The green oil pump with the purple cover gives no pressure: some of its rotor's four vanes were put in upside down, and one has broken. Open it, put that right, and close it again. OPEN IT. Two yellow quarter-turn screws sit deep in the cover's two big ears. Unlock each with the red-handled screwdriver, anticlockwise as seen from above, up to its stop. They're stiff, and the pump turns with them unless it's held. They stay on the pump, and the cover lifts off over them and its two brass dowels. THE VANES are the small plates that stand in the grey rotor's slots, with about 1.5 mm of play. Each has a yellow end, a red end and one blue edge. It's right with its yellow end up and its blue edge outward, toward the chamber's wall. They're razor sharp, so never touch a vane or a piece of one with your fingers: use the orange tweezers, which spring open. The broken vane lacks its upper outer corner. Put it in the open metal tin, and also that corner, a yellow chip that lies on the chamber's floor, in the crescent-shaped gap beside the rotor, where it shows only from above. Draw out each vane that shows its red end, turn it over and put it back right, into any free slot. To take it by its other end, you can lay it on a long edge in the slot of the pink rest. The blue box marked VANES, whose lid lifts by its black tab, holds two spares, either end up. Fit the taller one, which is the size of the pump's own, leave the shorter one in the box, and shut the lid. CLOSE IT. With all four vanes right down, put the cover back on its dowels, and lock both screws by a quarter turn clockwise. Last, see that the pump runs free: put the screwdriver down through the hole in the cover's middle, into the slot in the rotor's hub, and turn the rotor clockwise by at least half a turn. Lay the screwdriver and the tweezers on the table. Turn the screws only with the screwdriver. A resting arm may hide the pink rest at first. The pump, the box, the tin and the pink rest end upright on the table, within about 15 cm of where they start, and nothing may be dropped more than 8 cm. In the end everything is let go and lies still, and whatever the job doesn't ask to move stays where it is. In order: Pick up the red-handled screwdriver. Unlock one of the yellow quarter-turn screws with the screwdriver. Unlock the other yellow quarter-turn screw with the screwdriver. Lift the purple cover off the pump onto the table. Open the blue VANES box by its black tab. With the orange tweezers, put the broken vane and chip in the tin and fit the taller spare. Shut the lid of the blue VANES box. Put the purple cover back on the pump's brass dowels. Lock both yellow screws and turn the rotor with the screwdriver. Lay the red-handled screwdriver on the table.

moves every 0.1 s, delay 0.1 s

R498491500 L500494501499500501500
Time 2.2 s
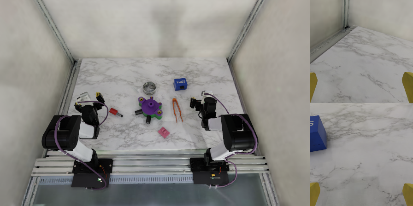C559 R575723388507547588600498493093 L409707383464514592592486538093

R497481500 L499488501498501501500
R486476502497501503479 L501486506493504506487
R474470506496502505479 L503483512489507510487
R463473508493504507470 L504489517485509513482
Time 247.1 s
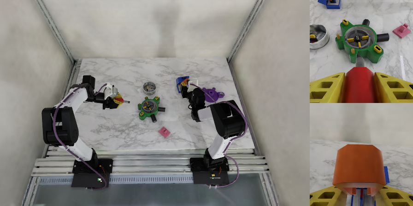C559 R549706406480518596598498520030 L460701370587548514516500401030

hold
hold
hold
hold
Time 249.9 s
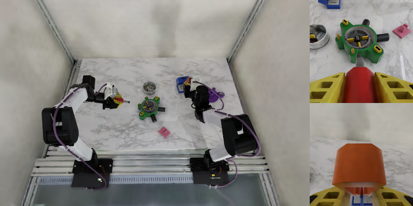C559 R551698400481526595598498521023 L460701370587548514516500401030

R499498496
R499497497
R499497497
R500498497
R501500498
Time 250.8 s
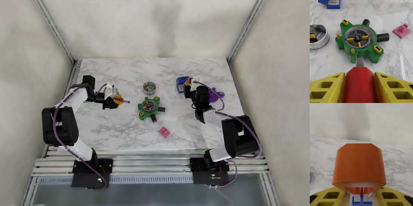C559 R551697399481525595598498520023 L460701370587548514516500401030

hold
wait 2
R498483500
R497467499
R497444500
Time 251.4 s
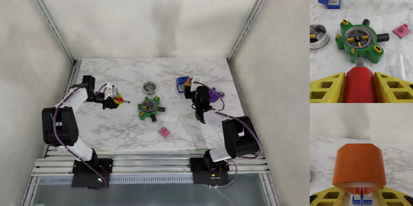C559 R551696398481527594598499520023 L460701370587548514516500401030

R496426503
R497424503
R496433500496500498490
R483464496489495492490
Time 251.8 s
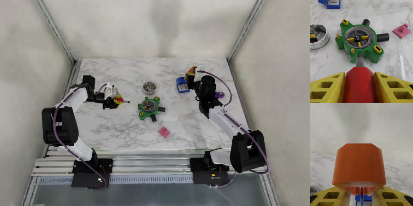C559 R550667399480518596598499521023 L460701370587548514516500401030

R470488493484491486490
R460512489482487481490
R458524489482486478490
R472528495485490481490
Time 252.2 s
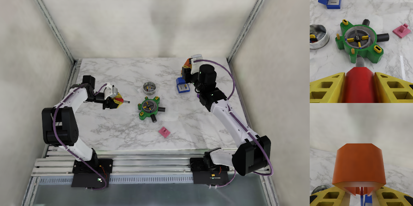C559 R539660395471530591594492533023 L460701370587548514516500401030

R474530495486490480490
R472525493488488480490
R463519488489485478490
R461518485490483478490
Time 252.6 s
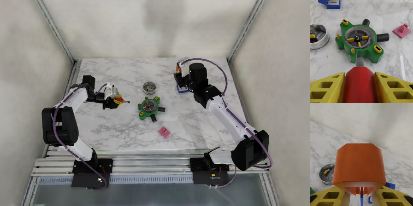C559 R529666392466546582587483546023 L460701370587548514516500401030

R464521482490483477490
R468523480490482476490
R470524478490482475490
R471523476491481475490
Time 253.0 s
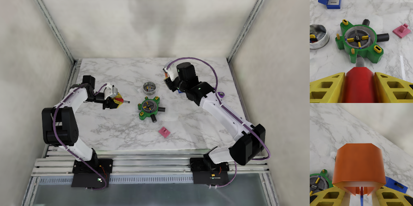C559 R517670384461558571572472563023 L460701370587548514516500401030

R473523474491481476490
R475524472491480476490
R478524471492480476490
R480524469492480475490
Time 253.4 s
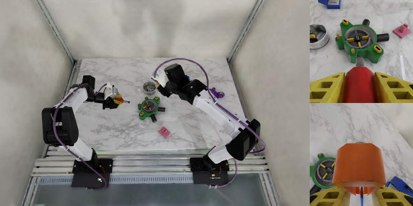C559 R508673375459570559552465578023 L460701370587548514516500401030

R482524467493479475490
R484523467493479476490
R488524466494479476490
R490523466494478476490
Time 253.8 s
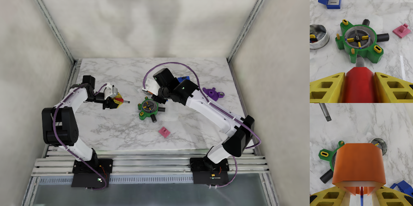C559 R501677364462580547528462588023 L460701370587548514516500401030

R492523465494478476490
R493522464494478476490
R496523463494477475490
R499523463495477475490
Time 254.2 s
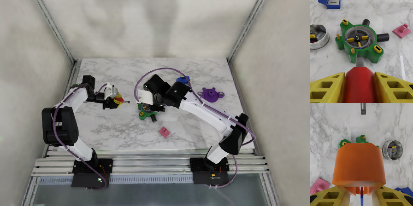C559 R497681352468588536502463593023 L460701370587548514516500401030

R502523464495477475490
R504522464495477475490
R506521464495476476490
R508521464495476476490
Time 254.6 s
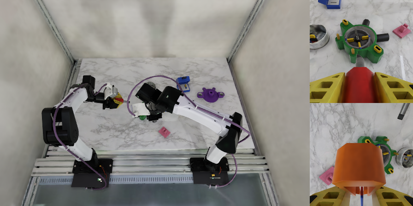C559 R496685341476593527475468591023 L460701370587548514516500401030

R511521464496476475490
R512520464496476475490
R514520466496476475490
R517520469496476475490
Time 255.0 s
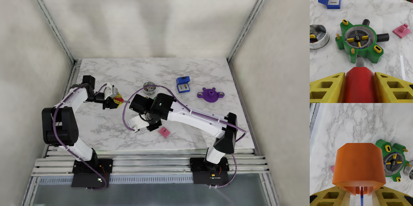C559 R496689329485597520450475583023 L460701370587548514516500401030

R517530474497479477490
R517537478497482479490
R516539484497486481490
R512538491498490485490
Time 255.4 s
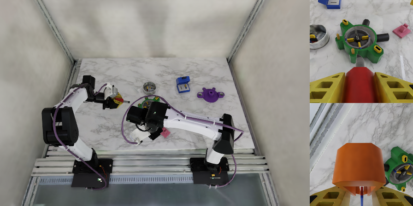C559 R500696322497599516434486574023 L460701370587548514516500401030

R506534496499494489490
R504534498499495491490
R504530498499496492490
R503527499499496492490
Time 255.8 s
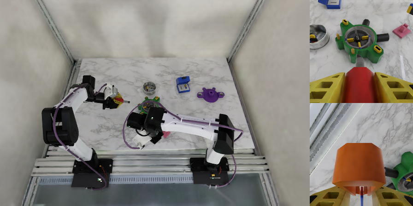C559 R500703321498599516432487572023 L460701370587548514516500401030

R503524498499496491490
R504522497499496490490
R506523496498496488490
R507524495498496487490
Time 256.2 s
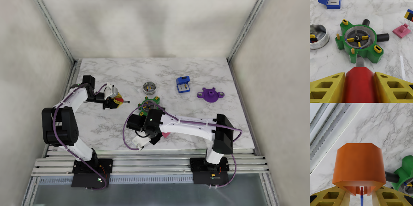C559 R499705321498599516431487572023 L460701370587548514516500401030

R508524495498496487490
R509520495498496488490
R510517496498496489490
R510514497498497490490
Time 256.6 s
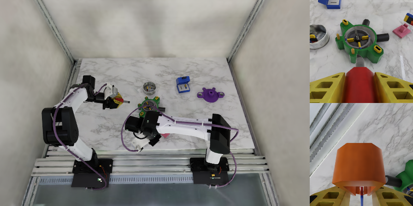C559 R498708321501599515431489571023 L460701370587548514516500401030

R510514497498497490490
R510514497498497490490
R510514497498497490490
R510512497498497491490
R510507497499498492490
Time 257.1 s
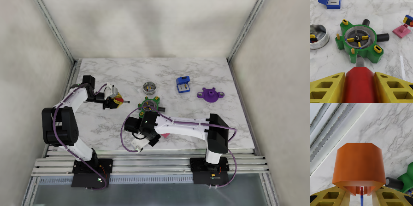C559 R498711321504599515429493570023 L460701370587548514516500401030

R509502497499498495490
R507500498500499496490
R505500499
R503500500
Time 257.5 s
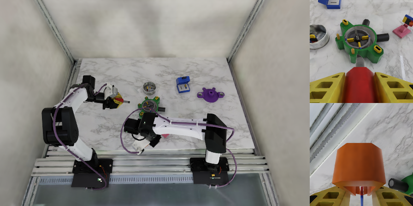C559 R500711320508599514428496569023 L460701370587548514516500401030

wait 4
R498499500
R497499500499500502490
R497499500
R497499500
R498502499499500501490
R498505499499500499490
R498505500
R498507500499500498490
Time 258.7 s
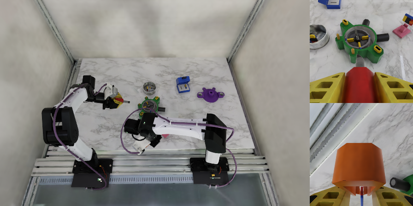C559 R501712320511598514427498569023 L460701370587548514516500401030

R498508499499500498490
R498506499
R498506499499500499490
R498507500499500499490
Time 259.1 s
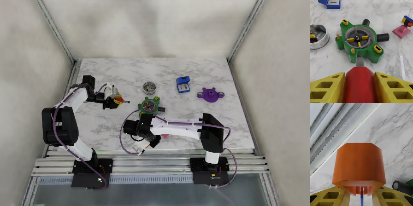C559 R501714320513598513427500569023 L460701370587548514516500401030

R498506499
R498508499498500498490
R498509499
R498508500499500498490
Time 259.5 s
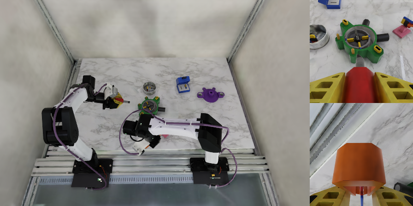C559 R501716320516598513427503569023 L460701370587548514516500401030

R497505500
R497502500
R497500499
R497500499
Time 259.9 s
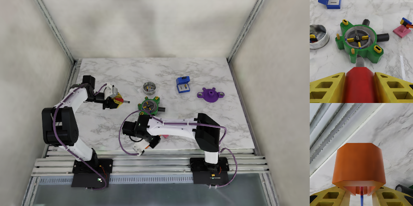C559 R502718320518598513427504568023 L460701370587548514516500401030

R497500499
R497500499
R497500499
R497500499
R497500499
R497500499
R497500499
R497500499
R497500499
R497500500
R497500500
R497500499
R497500500
R498500500
R498500500
R498500499
R498500500
R498500500
R498500499
R498500500
R498500500
R498500500499501501514
R498500500499501501506
hold
R502499502501500499495
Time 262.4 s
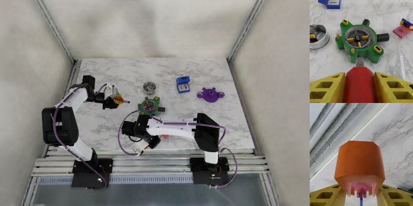C559 R499718319515598511427503569031 L460701370587548514516500401030

R506498503
R506498503502500497500
R506498503502500497500
R506490504502500498500
R507482504
R508476503
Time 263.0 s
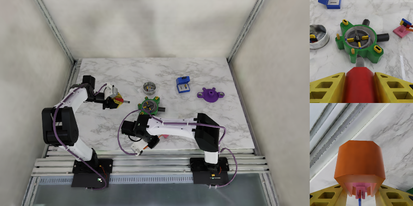C559 R499716319514598511427503569030 L460701370587548514516500401030

R509472502501500497500
R511476501501500496500
R512480501501500496500
R513485501501500496500
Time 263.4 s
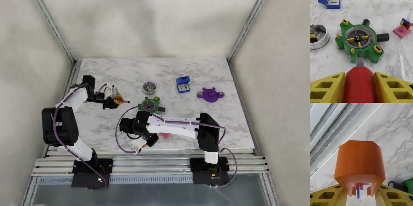C559 R498710319513599511427502569030 L460701370587548514516500401030

R512486501501500497500
R511481502501502498500
R510477504501505498500
R511479508500513499500
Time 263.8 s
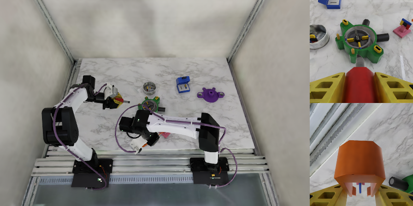C559 R498707319514598511428503569030 L460701370587548514516500401030

R514485511499520499500
R518493513497525499500
R517495511497528499500
R515495509496529500500
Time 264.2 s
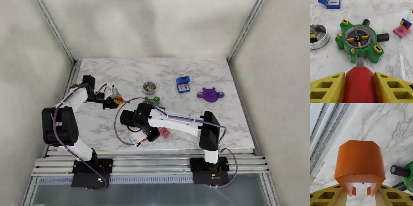C559 R501703324515599508444502583030 L460701370587548514516500401030

R513495508496529501500
R513496508495529502500
R513496508495529502500
R513496508495529502500
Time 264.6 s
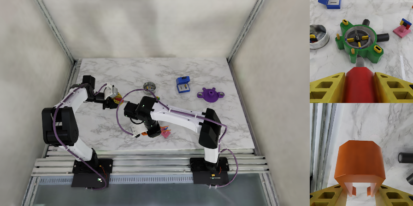C559 R503703328514599502469503595030 L460701370587548514516500401030

R514496507495529502500
R514496507495529502500
R514496506495529502500
R515497506495529501500
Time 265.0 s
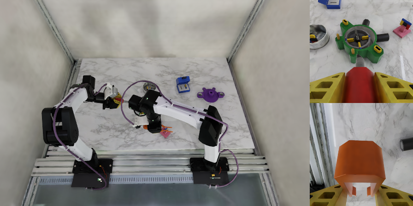C559 R505703333511599496496505600030 L460701370587548514516500401030

R515497505494529500500
R515498505494529500500
R516498504494529500500
R515499504494530500500
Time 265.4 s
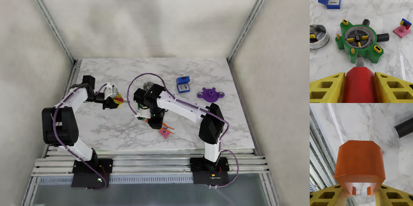C559 R508703337508599490524508597030 L460701370587548514516500401030

R516500503493530499500
R516501503493530499500
R516501502493529499500
R516502502492529499500
